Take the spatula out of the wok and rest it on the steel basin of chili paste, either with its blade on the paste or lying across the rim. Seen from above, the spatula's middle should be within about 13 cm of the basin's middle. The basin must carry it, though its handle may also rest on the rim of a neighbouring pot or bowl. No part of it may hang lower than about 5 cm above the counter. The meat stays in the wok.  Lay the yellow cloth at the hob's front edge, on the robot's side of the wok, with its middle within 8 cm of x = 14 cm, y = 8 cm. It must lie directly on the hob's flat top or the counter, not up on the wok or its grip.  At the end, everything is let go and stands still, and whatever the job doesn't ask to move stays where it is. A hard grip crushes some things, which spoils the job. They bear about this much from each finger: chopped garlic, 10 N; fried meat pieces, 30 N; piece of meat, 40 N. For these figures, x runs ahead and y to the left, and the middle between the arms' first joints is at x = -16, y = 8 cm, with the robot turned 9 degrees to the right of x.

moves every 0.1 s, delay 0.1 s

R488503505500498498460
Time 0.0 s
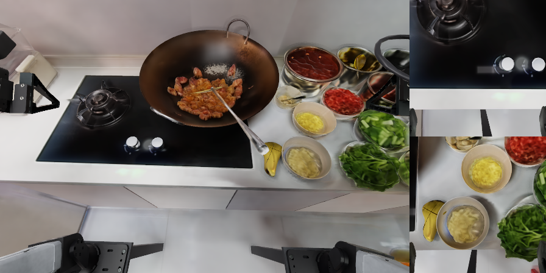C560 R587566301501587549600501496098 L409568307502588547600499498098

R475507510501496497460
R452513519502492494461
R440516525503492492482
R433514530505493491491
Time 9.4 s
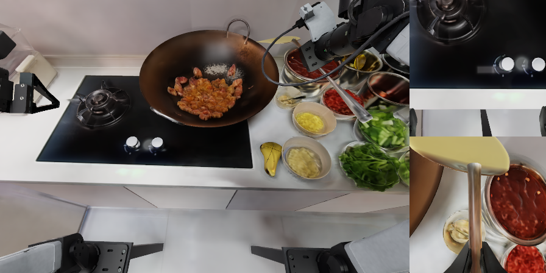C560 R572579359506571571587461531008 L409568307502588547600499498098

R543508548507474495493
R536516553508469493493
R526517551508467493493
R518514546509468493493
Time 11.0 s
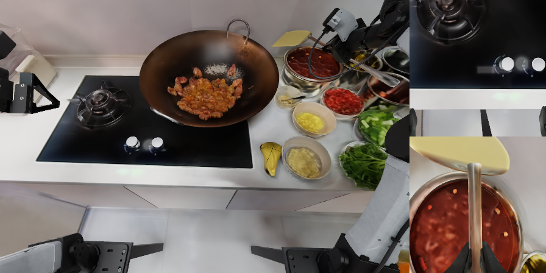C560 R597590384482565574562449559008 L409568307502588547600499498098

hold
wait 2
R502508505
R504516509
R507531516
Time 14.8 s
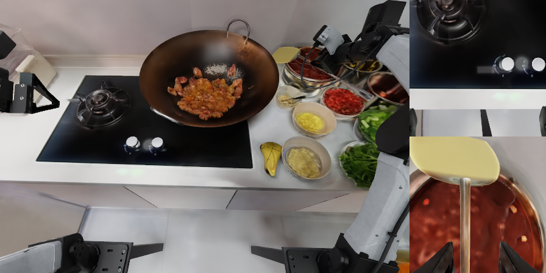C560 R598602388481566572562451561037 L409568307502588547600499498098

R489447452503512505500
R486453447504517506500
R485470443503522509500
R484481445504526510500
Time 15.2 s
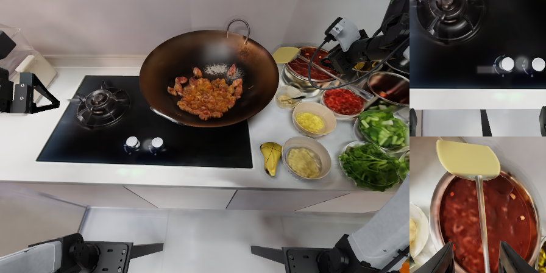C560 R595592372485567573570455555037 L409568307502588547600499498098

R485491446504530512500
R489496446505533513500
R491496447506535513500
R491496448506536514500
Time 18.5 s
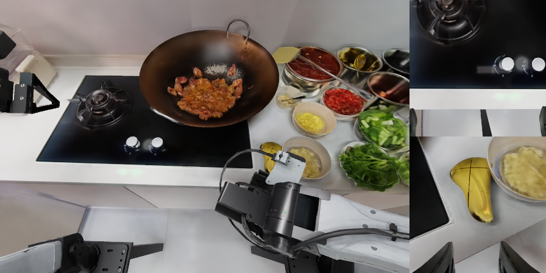C560 R541616283533569564590499456037 L409568307502588547600499498098

R486510518502496507539
R492522528503498506521
R503533534502501503500
R511541535500503500500
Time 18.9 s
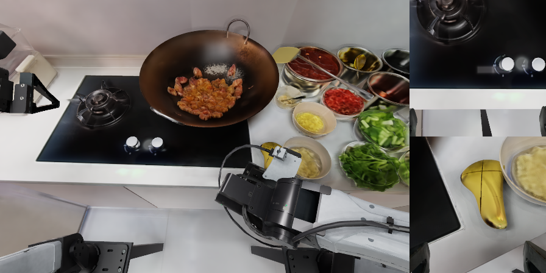C560 R539619288529569566589505456076 L409568307502588547600499498098

R514544534499503499500
R513540528498502499500
R512536523497501499500
R506528515497500500500
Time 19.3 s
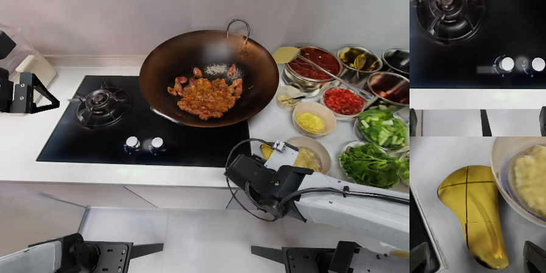C560 R547630297537568563586500449076 L409568307502588547600499498098

R504523510497500500500
R497516507497499501500
R492513508497499501500
R487511510497498501500
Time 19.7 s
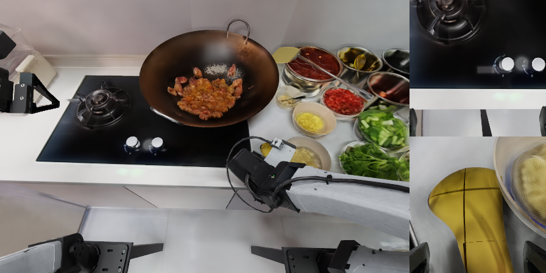C560 R549634301539568562585499447076 L409568307502588547600499498098

R482508514498498502500
R481506514498499503500
R482506513498499502500
R488507508498499502500
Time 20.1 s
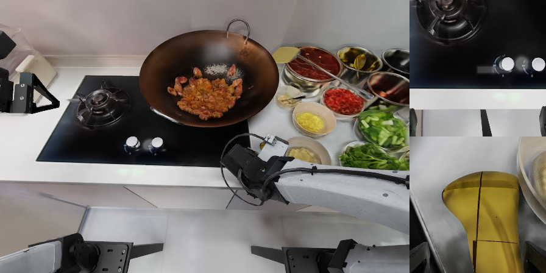C560 R545635305539568562585499448076 L409568307502588547600499498098

R494508503497499501500
R498509500497499501500
R498509499497499501500
R498509499497499501500
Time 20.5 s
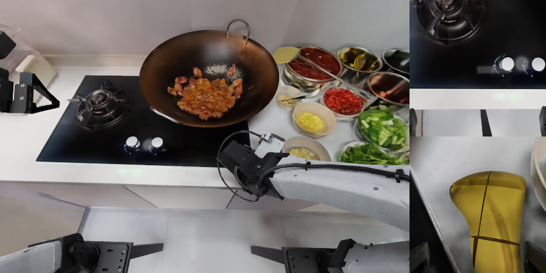C560 R543635306539568562585499448076 L409568307502588547600499498098

R498509499497499501500
R498508499497499501500
R498506500
R499503500
hold
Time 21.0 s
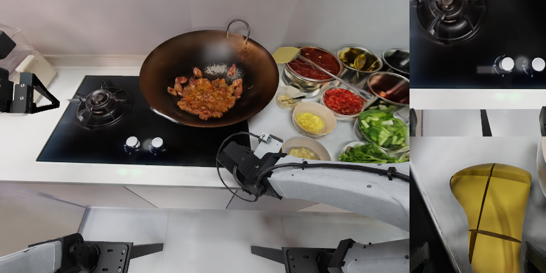C560 R542637306537570561586499449076 L409568307502588547600499498098

hold
hold
hold
hold
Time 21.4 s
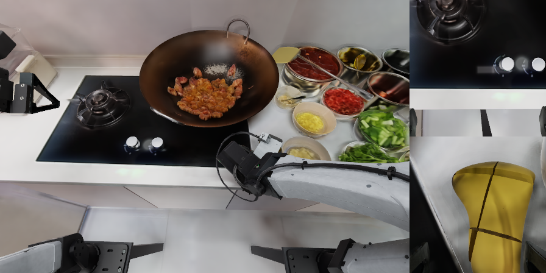C560 R542637306537570561586499449076 L409568307502588547600499498098

R505500502500504499500
R509501505500508499500
R513501508500512499500
R514498511501515500500
R512495510502514501500
R511496507502512500500
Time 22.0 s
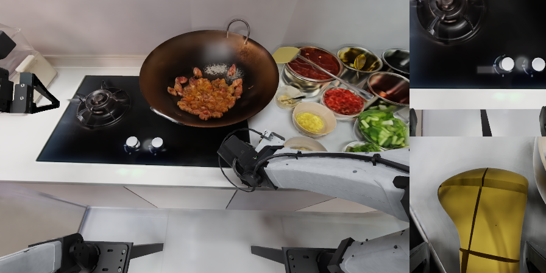C560 R545638309543571556580498440076 L409568307502588547600499498098

R508496503502508499500
R505496502501505499500
R503495501502503499500
R502494502502503499500
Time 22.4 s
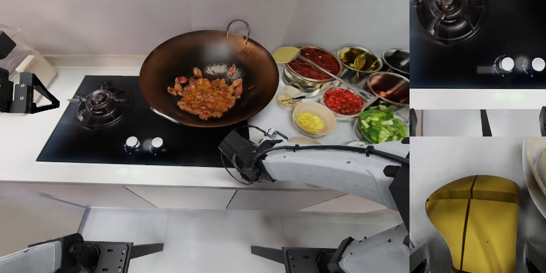C560 R547639309546572552576499435076 L409568307502588547600499498098

R501494502502502499500
R501494502502502499500
R501495502
R501496502
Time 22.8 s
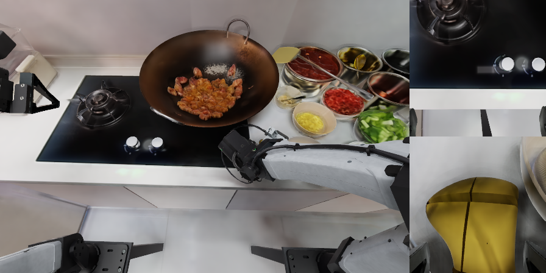C560 R547638310547571552575499434076 L409568307502588547600499498098

R501498501
hold
hold
hold
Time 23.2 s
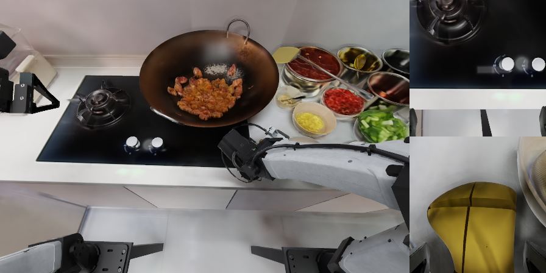C560 R548637310548570553575499433076 L409568307502588547600499498098

hold
R500501500500500500495
R499500500500500500495
R499500500500500500495
R500500500500500500495
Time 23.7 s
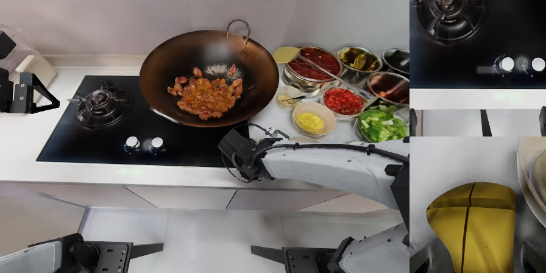C560 R548637310548570553575499433071 L409568307502588547600499498098

R500500500500500500495
R500500500500500500495
R499500500500500500495
R500500500500500500495
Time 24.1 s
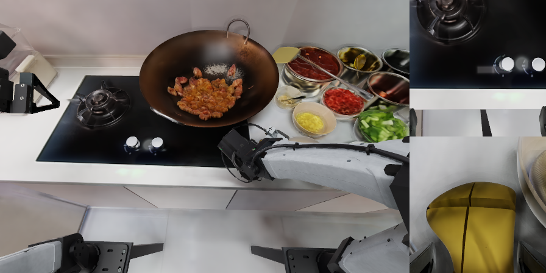C560 R548637310548570553574499433065 L409568307502588547600499498098

R500500500500500500495
R500500500500500500495
R500500500500500500495
R500500500500500500495
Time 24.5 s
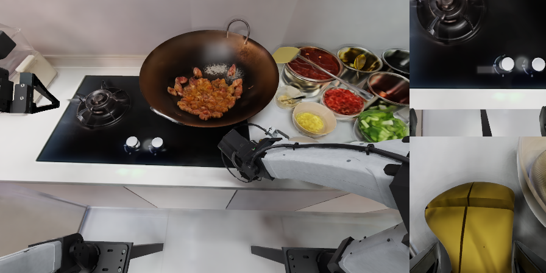C560 R548637310548570553574499433058 L409568307502588547600499498098

R500500500500500500495
R500500500500500500495
R500500500500500500495
R500500500500500500495
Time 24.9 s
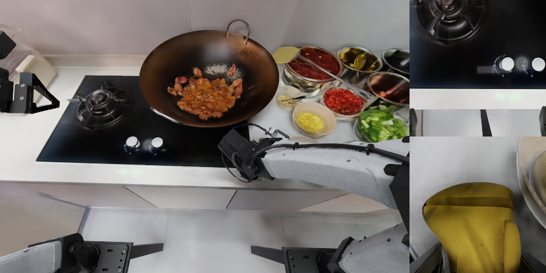C560 R548637310548570553574499433051 L409568307502588547600499498098

R499500500500500500495
R499501499499500501495
R500501499499500501495
R500501499499500501495
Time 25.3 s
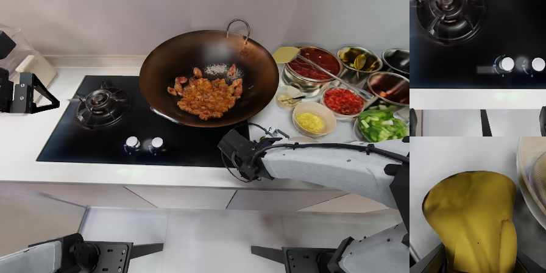C560 R548637310549569553574499433045 L409568307502588547600499498098

R499501499499499501495
R499501499499499501495
R499501499499499501495
R499501499499499501508
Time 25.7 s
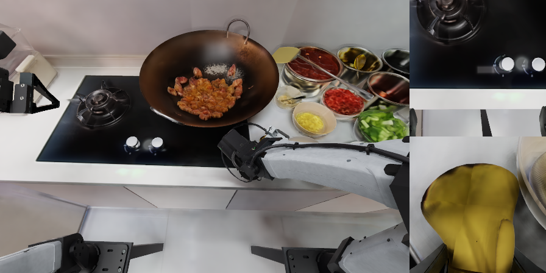C560 R548637310549569553574499433043 L409568307502588547600499498098

R496497497
R493492495
R488482491
R482472488
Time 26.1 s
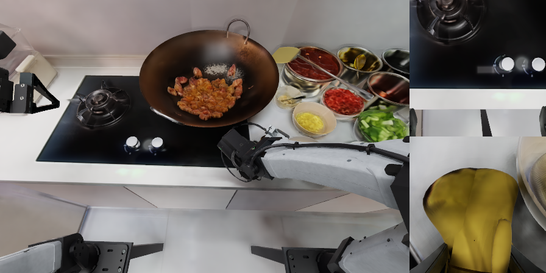C560 R547636310549569553574498433042 L409568307502588547600499498098

R483470488
R488471491
R498480493502503500508
R502487495501502499500
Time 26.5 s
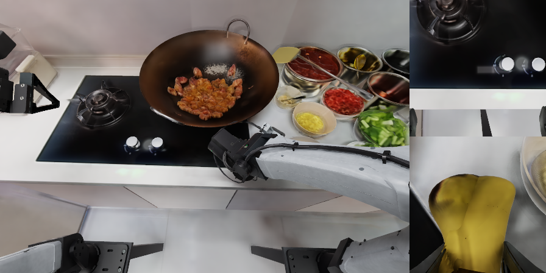C560 R541630307547571552576499435042 L409568307502588547600499498098

R502490498
R500490500
R499490501503501501500
R498490502503501501500
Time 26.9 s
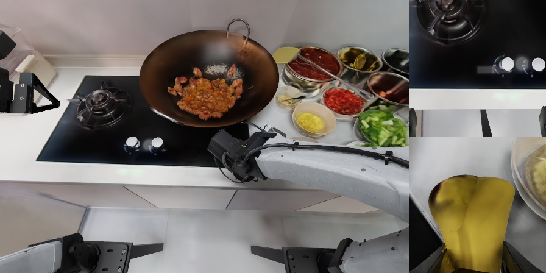C560 R542630306548571551575496434041 L409568307502588547600499498098

R498491502503501501500
R499493502
R500496501
R501498501
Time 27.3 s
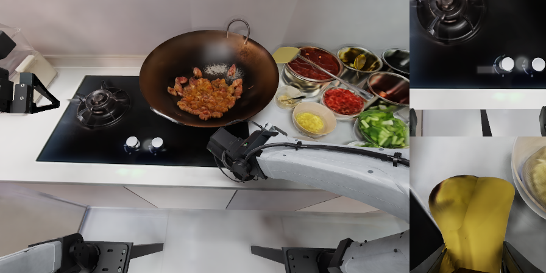C560 R542628306548571552574499433041 L409568307502588547600499498098

R501498501
R501498501
hold
hold
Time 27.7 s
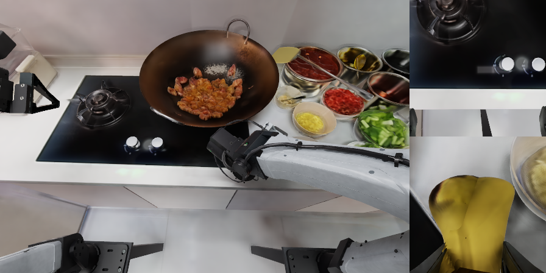C560 R542627306548571552574499433041 L409568307502588547600499498098

hold
hold
hold
hold
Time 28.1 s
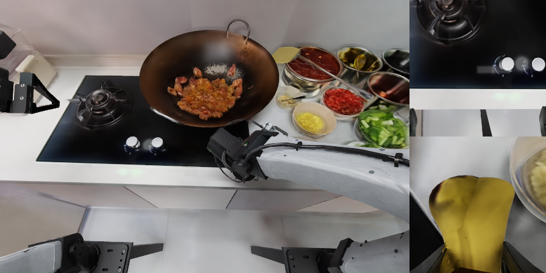C560 R542627306548570552574499433041 L409568307502588547600499498098

R489499504502492500500
R479498508503484500500
R470497504504475500500
R468499497504469499500
R468501493504466498500
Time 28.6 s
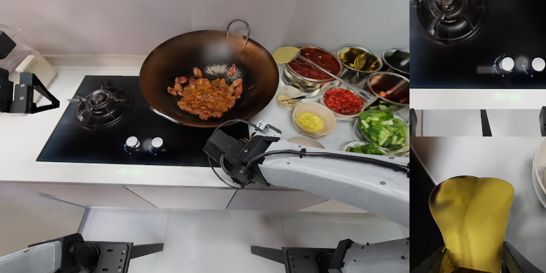C560 R536626307539569561583502445041 L409568307502588547600499498098

R465501493504465498500
R462500495504465498500
R459500494504464499500
R458501493503463500500
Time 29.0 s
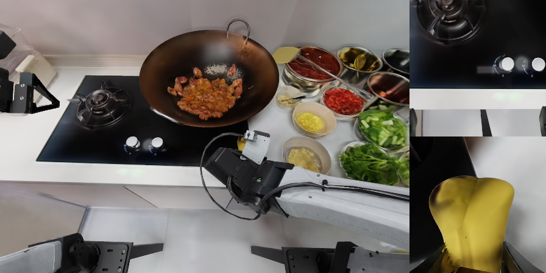C560 R528625303520565573597500475041 L409568307502588547600499498098

R458502492503463501500
R452503492502462501500
R445503491502461502500
R436502495502463503500
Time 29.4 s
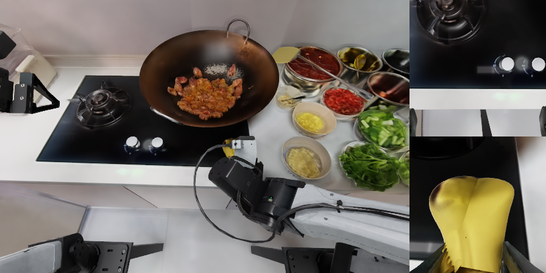C560 R518625300496563577600497507041 L409568307502588547600499498098

R432502498502464504500
R437509503501471504500
R441511508501476505500
R453514511501484505500
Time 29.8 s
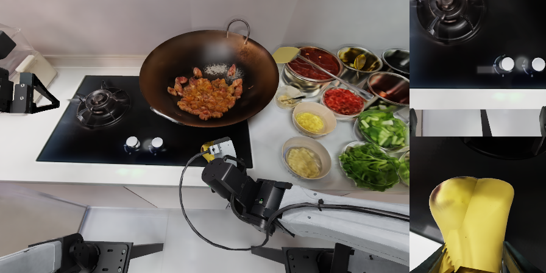C560 R504627300476564573594496534041 L409568307502588547600499498098

R463518512500489504500
R474516510500493504500
R480513507500494504500
R484506505500495505500
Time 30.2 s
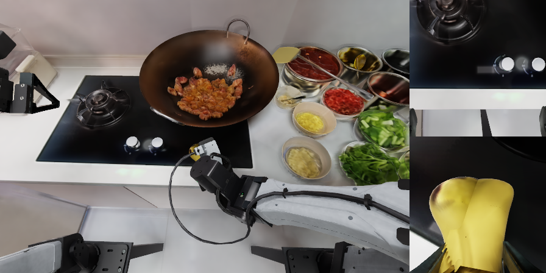C560 R496633302471565570591495542041 L409568307502588547600499498098

R486502505500495505500
R487502504500496505500
R489503504500496504500
R489503503500496504500
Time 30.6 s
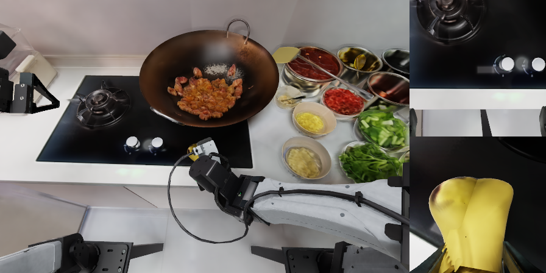C560 R495633303470564570590496542041 L409568307502588547600499498098

R489503503500496504500
R491502502500497504500
R494501501500498503500
R496501500
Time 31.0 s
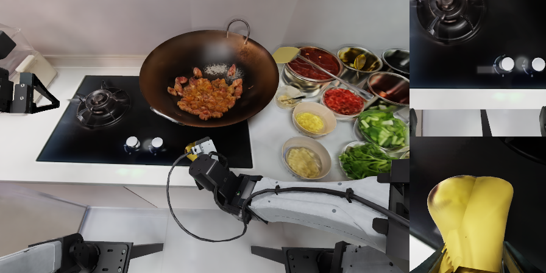C560 R493634304467563570590498544041 L409568307502588547600499498098

R499501499500499500508
hold
hold
R502501500
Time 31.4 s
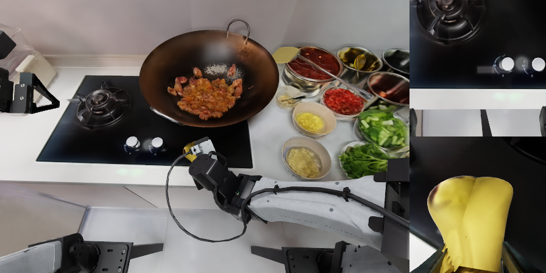C560 R492634304465563569589499546040 L409568307502588547600499498098

R502501500
R502501500
R502501500
R502501500
R502501500
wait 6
R501501500499500500537
R501501499499500500537
R501501499499500500521
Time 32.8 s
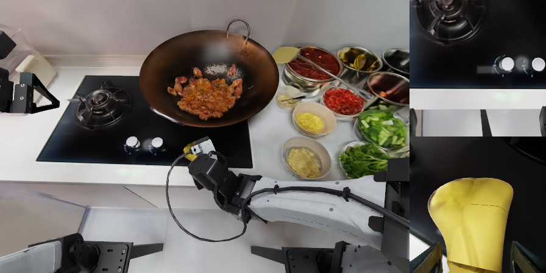C560 R492634304465563569589499545066 L409568307502588547600499498098

hold
hold
hold
hold
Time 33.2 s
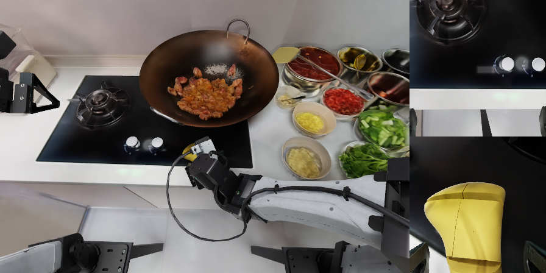C560 R493634304466563569589499545076 L409568307502588547600499498098

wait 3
R502494494
R505488489
R512472479
R516457472
R522448472
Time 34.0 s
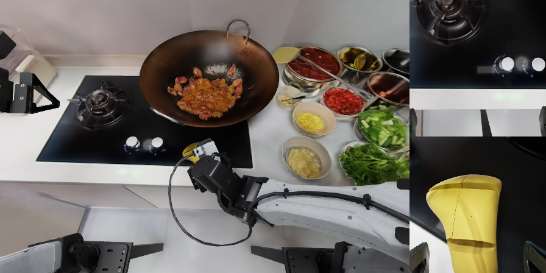C560 R495631300465564568589499547076 L409568307502588547600499498098

R530450477
R534462483500503497500
R534473485499503494500
R526486488498502494500
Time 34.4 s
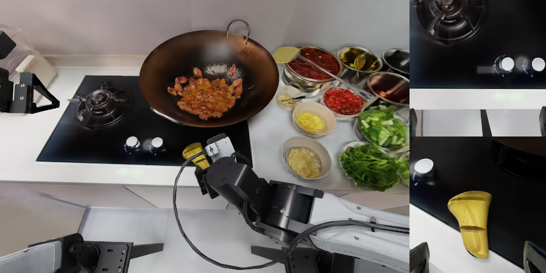C560 R501612293461560570588503547076 L409568307502588547600499498098

R519492492499502494500
R511495496500502496500
R506494498
R502492500
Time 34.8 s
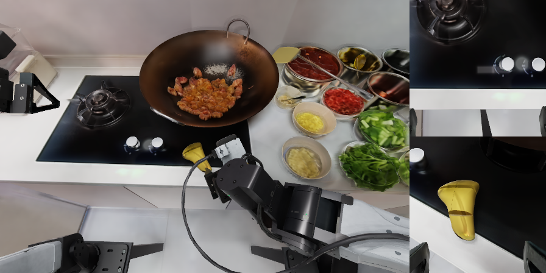C560 R507611290465564568589499546076 L409568307502588547600499498098

R500490501
R499489502502501502500
R499489502502501503500
R499489502502501503500
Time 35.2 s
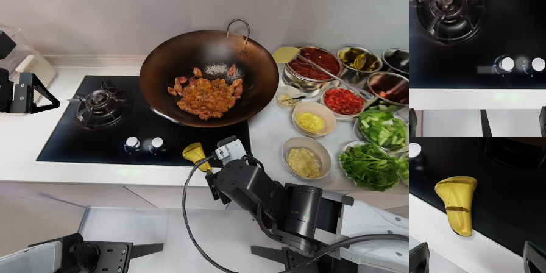C560 R507612290466565568589498546076 L409568307502588547600499498098

R498491502502501502500
R498494502
R498497501
hold
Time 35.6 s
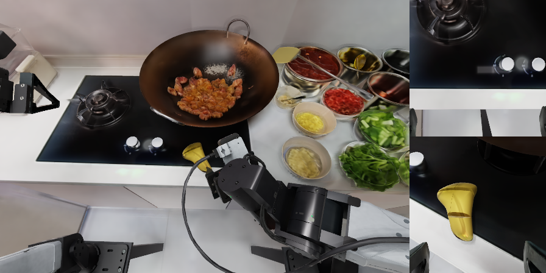C560 R507609291466563569589499545076 L409568307502588547600499498098

hold
hold
hold
hold
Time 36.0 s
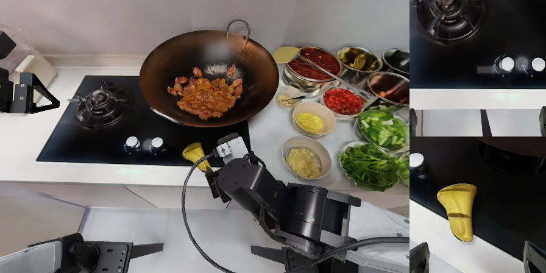C560 R507609291466563570589499545076 L409568307502588547600499498098

hold
hold
hold
hold
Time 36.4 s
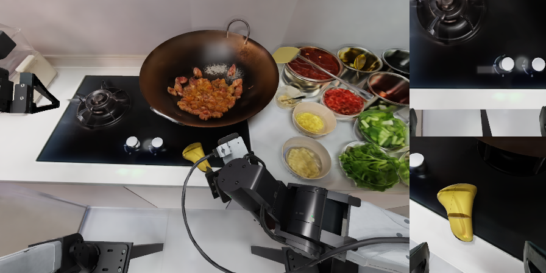C560 R507609291466563570589499545076 L409568307502588547600499498098

hold
hold
hold
hold
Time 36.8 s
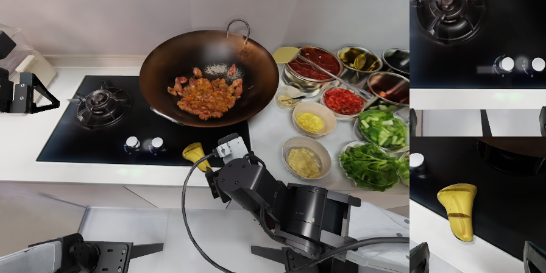C560 R507609291466563570589499545076 L409568307502588547600499498098

done
